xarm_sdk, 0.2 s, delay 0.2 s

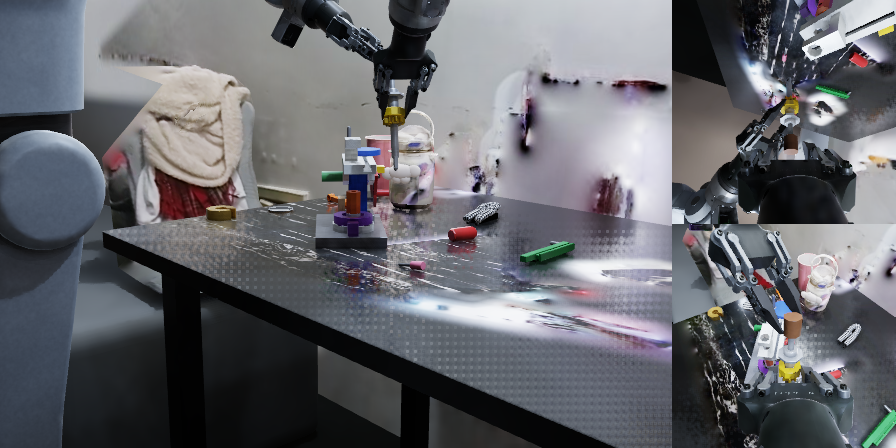R 519 -165 223, 33 56 -76, 86 -50 0, 33. L 532 -134 295, 6 -86 -50, 95 21 -25, 36. Camera -278 -1018 304, 61 76 -22, 78 -62 0
right.set_servo_cartesian([518.9, -164.9, 223.2, 179.8, -40.5, 59.8])
right.set_gripper_position(273)
left.set_servo_cartesian([532.0, -133.8, 295.2, -153.8, 55.8, 124.6])
left.set_gripper_position(302)

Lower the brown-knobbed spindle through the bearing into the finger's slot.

right.set_servo_cartesian([518.8, -165.0, 223.1, 179.8, -40.5, 59.8])
right.set_gripper_position(0)
left.set_servo_cartesian([533.5, -143.2, 291.3, -153.6, 56.2, 124.8])
left.set_gripper_position(269)
